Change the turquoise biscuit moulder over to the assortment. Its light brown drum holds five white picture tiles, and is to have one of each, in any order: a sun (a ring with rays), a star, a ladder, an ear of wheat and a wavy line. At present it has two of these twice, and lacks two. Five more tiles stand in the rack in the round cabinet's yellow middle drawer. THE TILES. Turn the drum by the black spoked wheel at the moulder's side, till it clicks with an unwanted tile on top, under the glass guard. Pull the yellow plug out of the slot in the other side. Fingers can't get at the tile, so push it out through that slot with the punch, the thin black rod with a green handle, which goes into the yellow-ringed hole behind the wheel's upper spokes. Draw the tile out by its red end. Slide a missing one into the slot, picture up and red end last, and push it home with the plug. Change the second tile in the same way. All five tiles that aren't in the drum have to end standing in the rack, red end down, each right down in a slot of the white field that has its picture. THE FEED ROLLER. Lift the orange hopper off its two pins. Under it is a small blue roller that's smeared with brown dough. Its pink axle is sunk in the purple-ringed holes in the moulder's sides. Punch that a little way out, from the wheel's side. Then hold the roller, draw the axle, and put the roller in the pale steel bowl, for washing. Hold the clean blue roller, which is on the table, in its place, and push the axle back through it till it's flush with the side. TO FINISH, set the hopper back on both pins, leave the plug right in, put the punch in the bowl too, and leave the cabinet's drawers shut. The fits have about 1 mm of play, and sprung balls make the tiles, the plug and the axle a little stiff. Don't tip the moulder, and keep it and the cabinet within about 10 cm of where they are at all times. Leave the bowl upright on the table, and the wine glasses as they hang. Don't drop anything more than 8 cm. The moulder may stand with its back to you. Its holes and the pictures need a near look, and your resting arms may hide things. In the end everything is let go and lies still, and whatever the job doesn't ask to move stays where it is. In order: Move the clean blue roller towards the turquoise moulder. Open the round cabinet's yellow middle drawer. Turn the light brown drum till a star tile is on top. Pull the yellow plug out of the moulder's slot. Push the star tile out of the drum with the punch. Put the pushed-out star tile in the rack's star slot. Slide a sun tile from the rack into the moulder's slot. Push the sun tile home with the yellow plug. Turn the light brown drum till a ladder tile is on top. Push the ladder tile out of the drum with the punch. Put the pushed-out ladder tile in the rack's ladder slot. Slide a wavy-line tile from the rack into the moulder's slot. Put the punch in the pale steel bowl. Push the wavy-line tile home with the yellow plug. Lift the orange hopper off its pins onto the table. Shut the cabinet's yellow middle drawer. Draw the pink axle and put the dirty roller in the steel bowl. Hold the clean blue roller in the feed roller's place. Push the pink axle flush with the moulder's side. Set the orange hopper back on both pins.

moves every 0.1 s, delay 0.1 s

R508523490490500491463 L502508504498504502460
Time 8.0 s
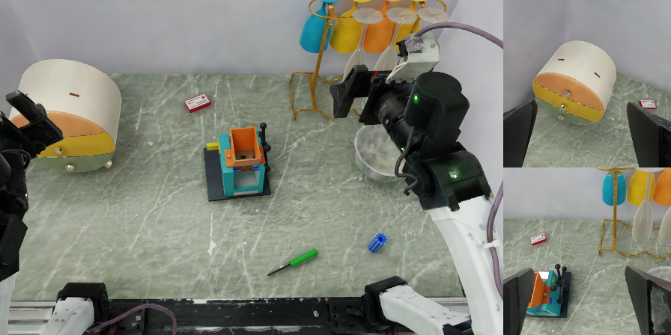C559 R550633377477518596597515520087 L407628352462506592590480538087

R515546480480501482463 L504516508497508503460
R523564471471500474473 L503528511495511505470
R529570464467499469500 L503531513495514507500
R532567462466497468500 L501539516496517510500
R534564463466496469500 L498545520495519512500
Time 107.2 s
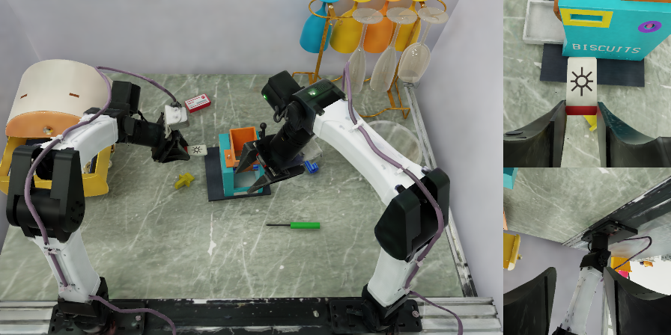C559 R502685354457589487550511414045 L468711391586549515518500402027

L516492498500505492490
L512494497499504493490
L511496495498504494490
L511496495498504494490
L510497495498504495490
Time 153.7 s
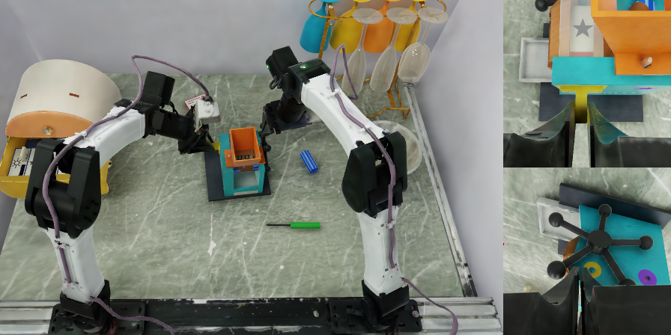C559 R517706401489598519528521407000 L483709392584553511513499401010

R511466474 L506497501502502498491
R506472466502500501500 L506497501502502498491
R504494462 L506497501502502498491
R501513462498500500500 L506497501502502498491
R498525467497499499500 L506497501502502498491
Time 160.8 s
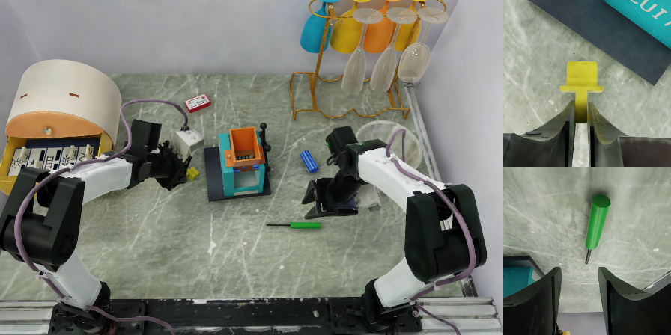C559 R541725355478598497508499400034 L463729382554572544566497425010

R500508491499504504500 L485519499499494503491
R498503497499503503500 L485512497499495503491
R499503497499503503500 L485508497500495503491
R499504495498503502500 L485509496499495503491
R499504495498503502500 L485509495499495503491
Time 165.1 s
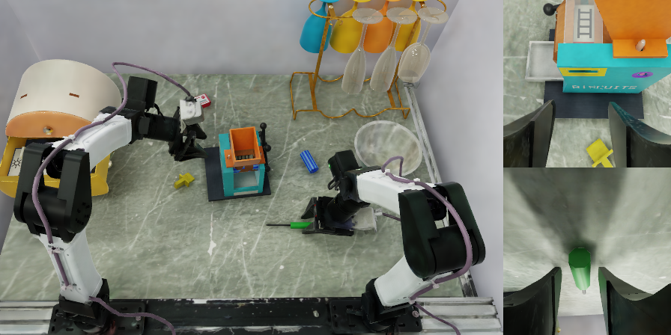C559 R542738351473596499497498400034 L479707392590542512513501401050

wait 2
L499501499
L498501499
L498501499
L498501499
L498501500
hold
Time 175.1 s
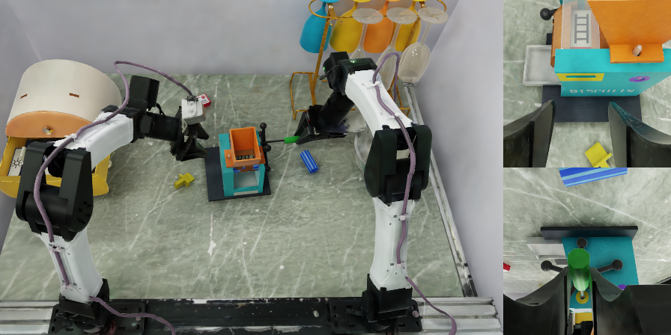C559 R537713400472596497514501401015 L480706392590542511512500401050

R497497502
R497497502
R497497502
R498497502
R499497503
R499497502
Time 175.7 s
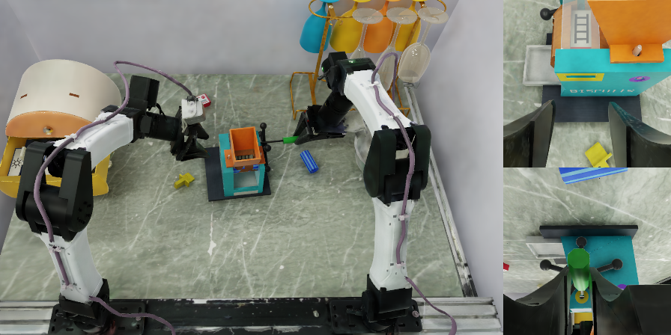C559 R537713400472596497514501401015 L480706392590542511512500401050

R499498502
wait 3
R500500499
R499501498
R498501498
R498501498
R498501498
R498501498
R498501498
R498501498
R498501498
R498501497
R498501497
R498501497
R497500497
R496500498
R494499498
R491499498
R488499498
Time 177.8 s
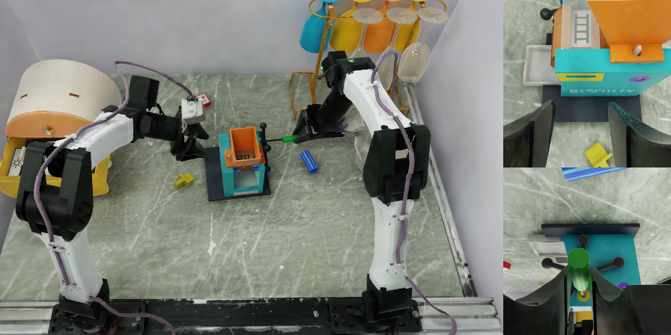C559 R536712401472596497513501401015 L480706392590542511512500401050

R485499498
R484499498
R481498498
R479498498501498502490
R486498500
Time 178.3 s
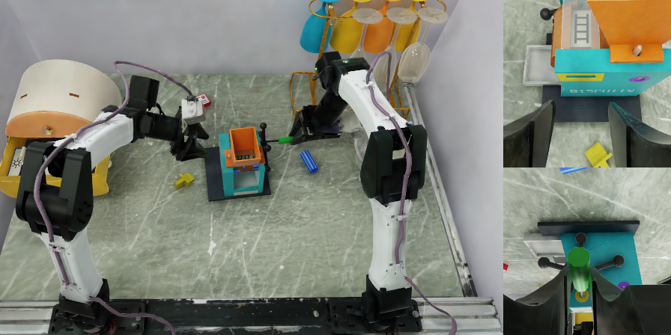C559 R532712400473596497514501401016 L480706392590542511512500401050

R496498502
R500499502
R499499502
R497499501
R495499501
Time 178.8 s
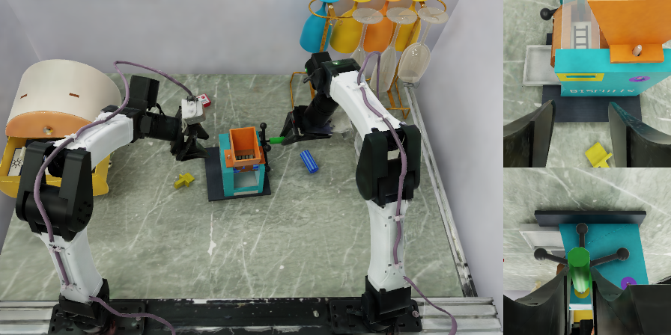C559 R528712399472596498514502401016 L480706392590542511512500401050

R494499501
R492498501
R491499501
R494499502
R494498503
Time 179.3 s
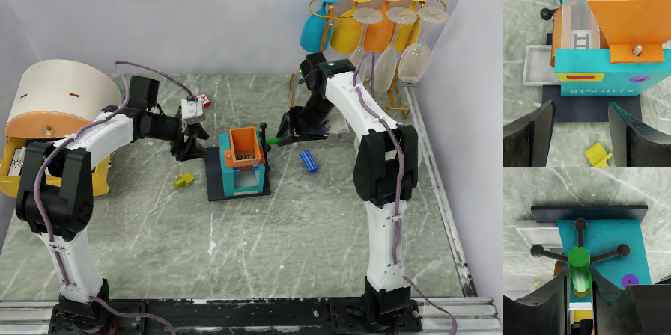C559 R525712398472596497513501401016 L480706392590542511512500401050

R493498503
R494499503
R493499503
R493499503
R494499503
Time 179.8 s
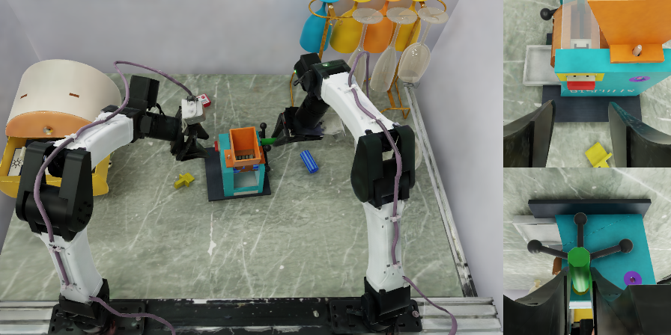C559 R522712398472596497513501401016 L480706392590542511512500401050

R496499503
R499499503
R499499503
R499499503
R499499503
R499499503
R499499503
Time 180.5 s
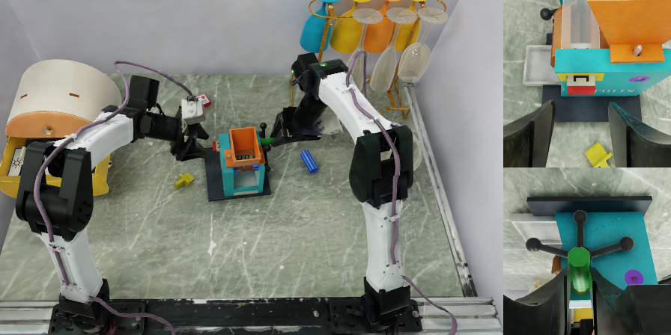C559 R521712398472596497513501401016 L480706392590542511512500401050

R499499502
hold
hold
hold
R511499502501498501490 L507504503500499500500
R523499503 L514508505501498500500
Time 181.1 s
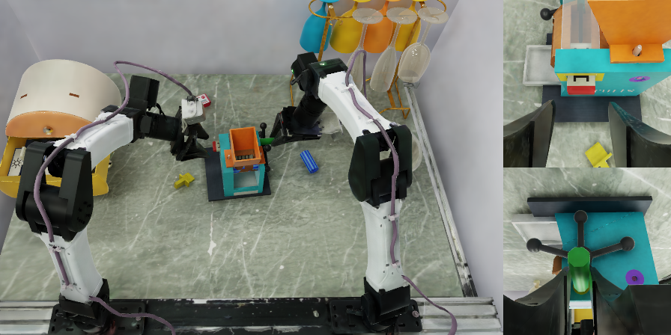C559 R521712398472596497513500401016 L480706392590542511512500401050

R535500505 L517508505
R545500505 L520509501499499501500
R554501505 L515509497
R557501504 L509509496497500501500
R555497496 L504508497497499501500
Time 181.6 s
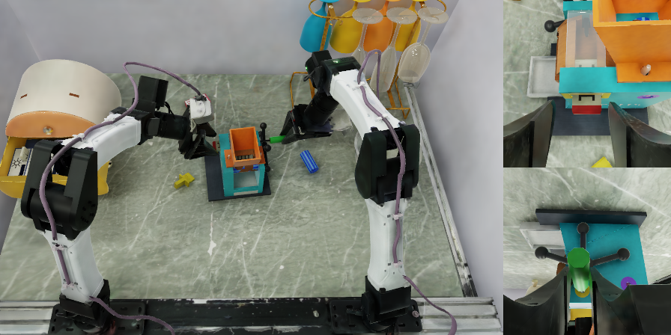C559 R530712400471596497517502402016 L484707394590541512512503401050

R552493489 L502506497
R554483473498502499490 L502506497
R556469460499502499490 L502506497
R560455448500502499490 L502506497
R564450441501503498490 L502505496
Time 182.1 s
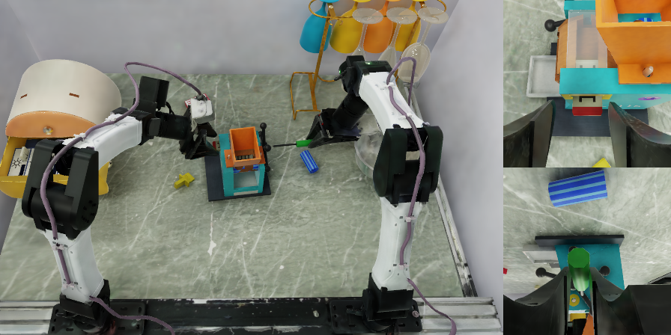C559 R547711397471596496514500401016 L485707394590541513513502401050

R551469440501504498490 L501505497
R536491441501505497490 L500504497
R509521444500505497490 L500503498
R490539453502506497490 L499502499
R475551459503507497490
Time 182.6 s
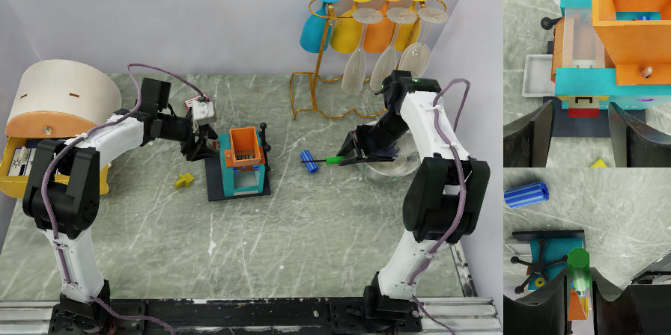C559 R559704376471596499509501400016 L485709393590542512513501401050

R466556464503509498490
R465554467503509498490
R468551469503509498490
R478544478503507498490
R487539485503506498490
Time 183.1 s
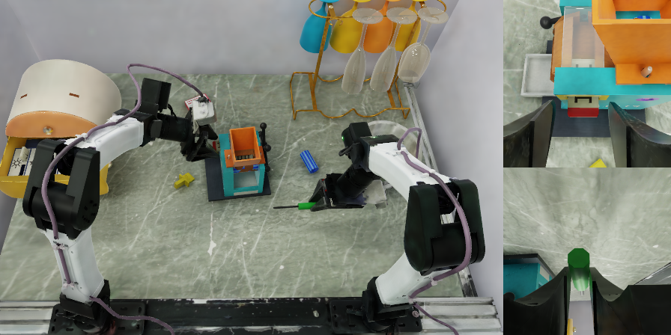C559 R544725357471596495509498400016 L485709393590542512513500401050

R499534492502506497490
R506534493500506497490
R509527494498505496490
R510520494497504496490
R510512495498504497490
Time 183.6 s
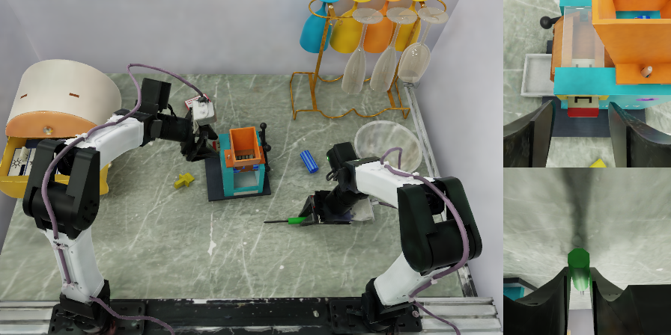C559 R540736353471596496507498400016 L485709393590542512513500401050

R509508494499504497490
R510507493498503497490
R510508491497503497490
R509506492497503497490
R507504495498503497490
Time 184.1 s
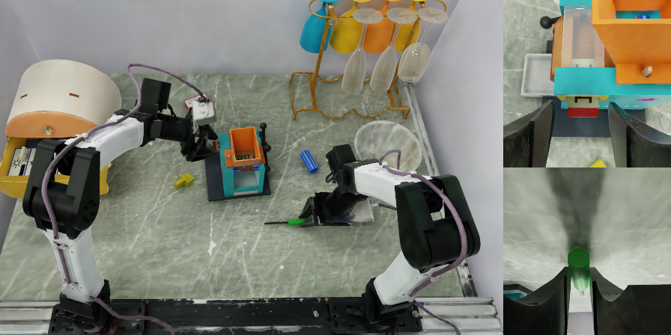C559 R540737353472596497507498400016 L485709393590542512513500401050

R505501498
R504500499
R504500499
R504500499
R503500499
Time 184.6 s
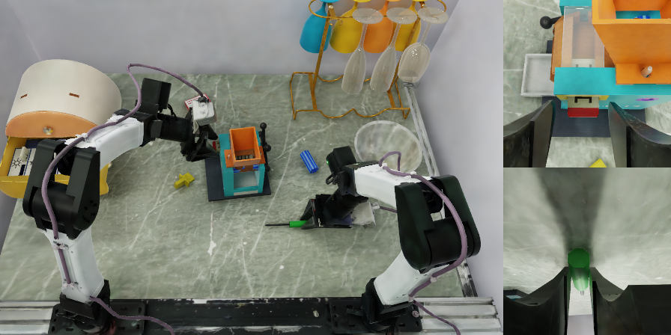C559 R541738352473596496505497400016 L485709393590542512513500401051

R502500499
hold
hold
hold
hold
L500500500500500500460
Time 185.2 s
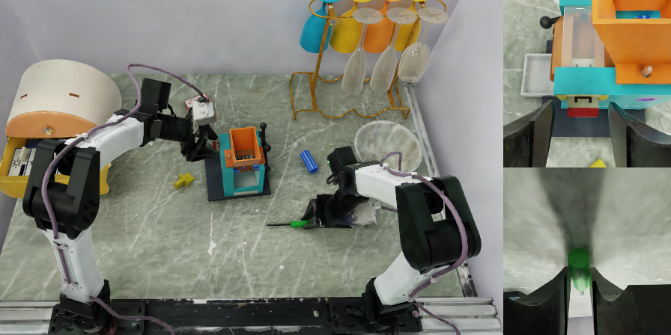C559 R542738352474597496504497400016 L485709393590542512513500401051

L501499500500500500460
L501499500500500500460
L500499500500500500473
L500499500500500500473
L500499500500500500473
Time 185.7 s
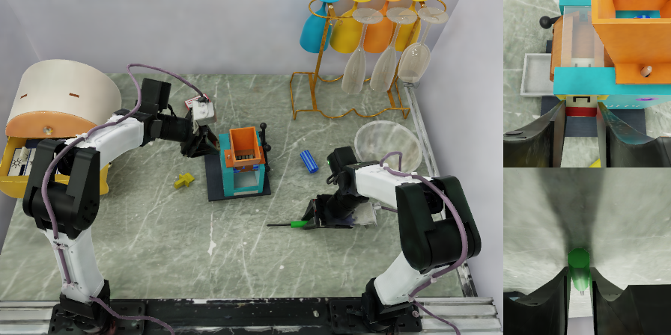C559 R542738352475597496504497400016 L485709393590542512513500401027

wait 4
R499499500500499501521 L493501498
R499499500500500501521 L485502497
R501487494498500500520 L478502495
R501474491496500500500 L473502493
R494458493497497501500 L469503492498500502490
R487447501500495503500 L468503491498499503490
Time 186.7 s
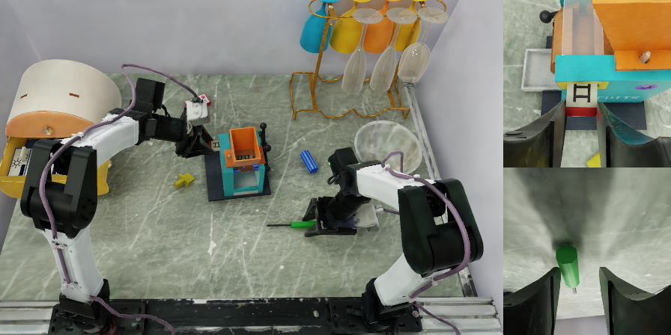C559 R543735349475597492504493400036 L481709393591541511512500401027

R472438507503491506500 L470502484495496508490
R461434505503487507500 L472502477492494513490
R451430501502483509500 L478495463489490521490
R448427501501482510500 L482486453488487527490
R448428501501482511500 L490473445491482530490
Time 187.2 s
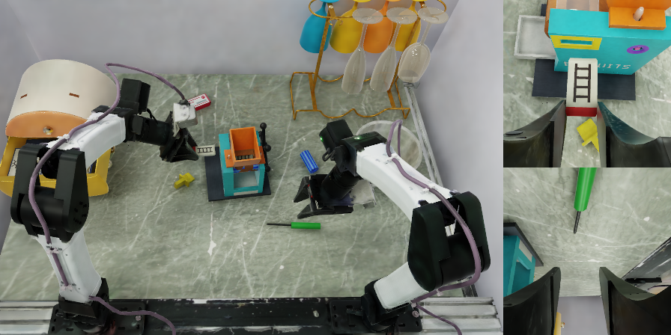C559 R533713353472596495515499401036 L472709388585551512518494402027

R448431500500481510500 L498465440494478531490
R448440500499481510514 L509466439498473528490
R449445501500482510514 L515469442501469525490
R452458501500485509511 L520475449504470519490
R455468501500486509500 L522478456506472514490
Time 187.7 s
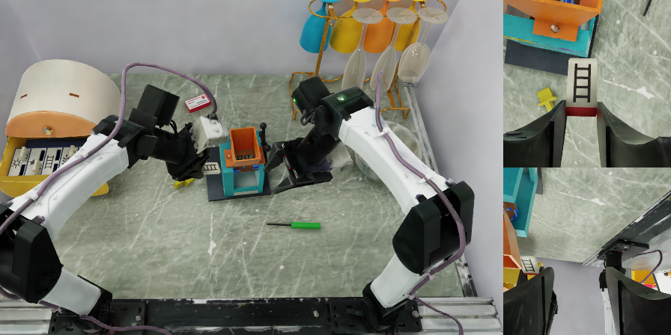C559 R515687357464593494534507406049 L479694365563574525534503406027

R456482499500487508500 L518483468506479508490
R455491499501488508500 L516483476507485504490
R458501497501489508500 L508483492507488500490
R460506496501490508500 L503482502507490498490
R469503500502492507500 L500480508507492496490
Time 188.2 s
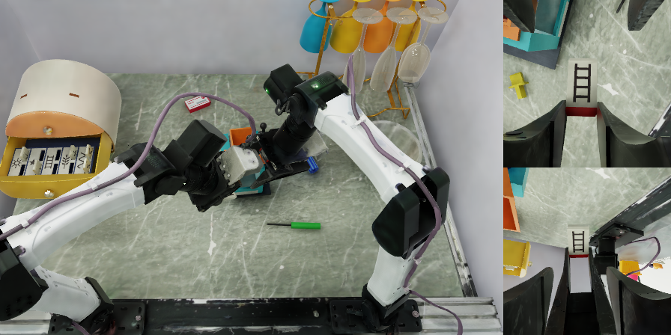C559 R503683356461591488545507411050 L488692349549581532543510410027

R476501504502495507500 L500480509507493496490
R481499505502496506500 L501480508507495495490
R483497505503497506500 L502480507506495495490
R484496505503497506500 L503482506506497495490
R484496505503497506500 L504487505504498496490
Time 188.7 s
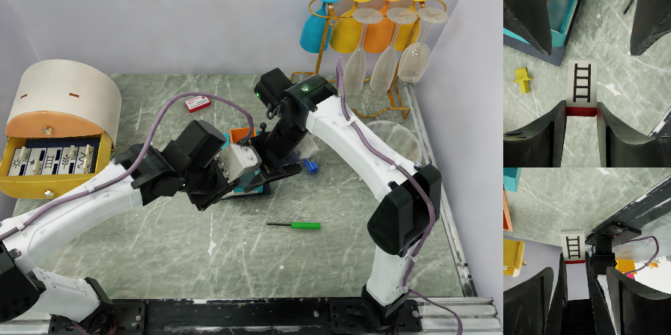C559 R500685355461591486548507412050 L487690350548580538548512413027

R485496504502497506500 L504495503502499498490
R489497503502497504500 L504500502
R494497502501498503500 L503501501
R498497500 L503501501
L502502501
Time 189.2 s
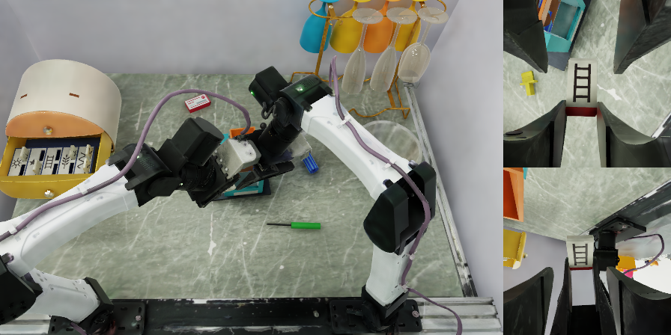C559 R496684357456589487549512414050 L487687351549577541550513414027

L501502501
L501503501
L500503500
L500503500
hold
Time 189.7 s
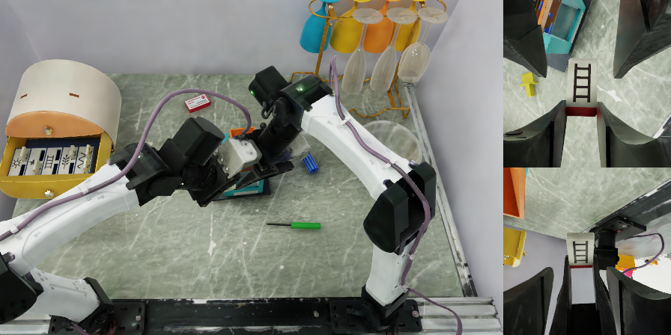C559 R496684357456589487550512414050 L488687352549577541550513414027

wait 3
R496504500501502501500
R490507500502503502500
R486512498502503502500
R485517494501503501500
R488515494501503501500
R491513495501503500500
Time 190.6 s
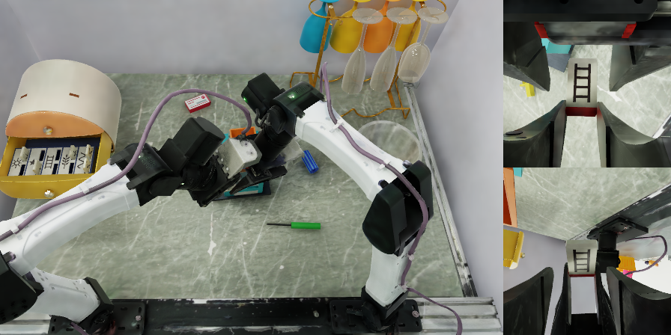C559 R492688355455589486550512414050 L488687352549577541550513414027

R495507498502504500500
R498502500502504500500
R501501501502504500500
R503500501502503500500
R503500501502503500500
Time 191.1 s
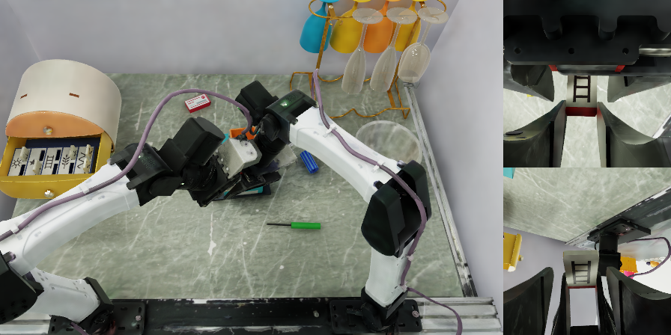C559 R489691354455588487550512414050 L488687352549577541550513414027

R504500500501503500500
R503499500
R502499501
hold
R501502501
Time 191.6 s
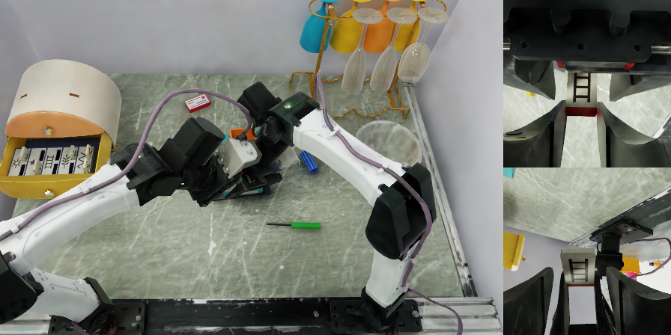C559 R490690354454588489548514413050 L488687352549577541550513414027

R501502500
hold
hold
hold
R500500500500500500460
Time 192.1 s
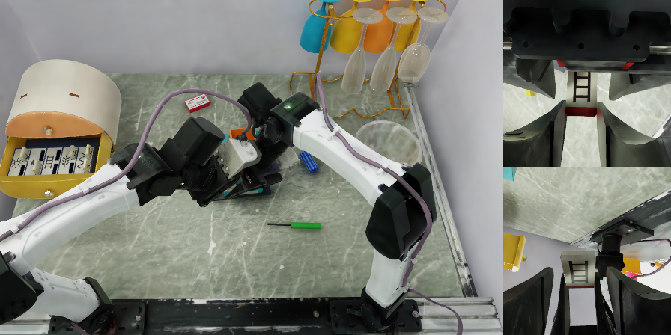C559 R490691354455588489548514413050 L488687352549577541550513414027

R500500500500500500460
R500500500500500500460
R500500500500500500474
R500500500500500500474
R500500500500500500474
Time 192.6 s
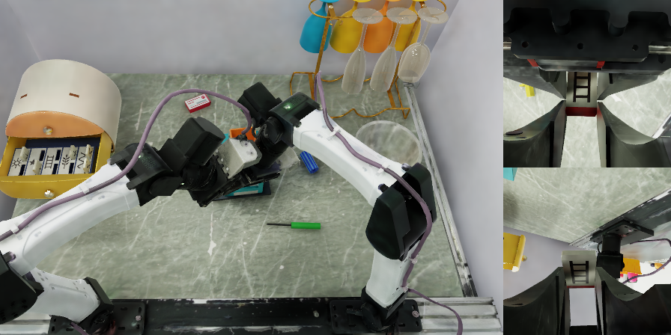C559 R490691354454588489548514413028 L488687352549577540550513414027

hold
hold
hold
hold
L500501500500500500514
L500501500500500500513
L500501500500500500512
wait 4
L491497494500501501500
L483494487
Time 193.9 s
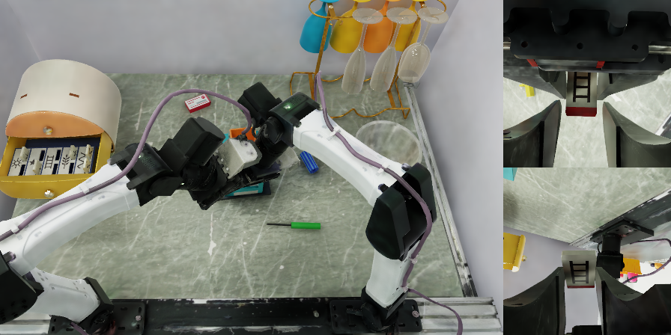C559 R490691354455588489548514413028 L488687351549577540550513414039

L468491484499503501482
L455488482498503500482
R500500499508488501490 L449488483492501496487
R499500499516476501490 L449493485485499494500
R497499499528459503490 L457497484476496489500
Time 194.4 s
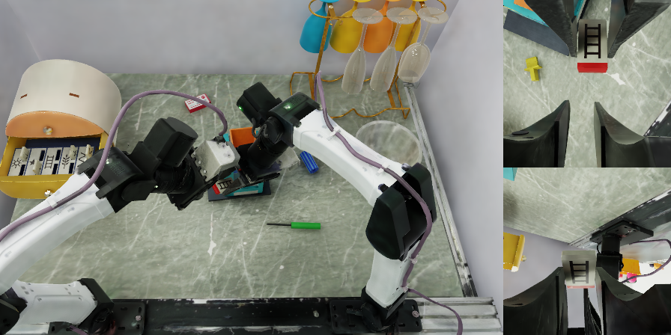C559 R490691354455589489550515415028 L476683349551576540551511415022

R493497500537446504490 L465500481469494486500
R487494501542438505490 L472496482467491482500
R483493504545435504490 L478490485467490480500
R482496506546435503490 L485483493469488478500
R483500508546436501490 L490479498471487477500
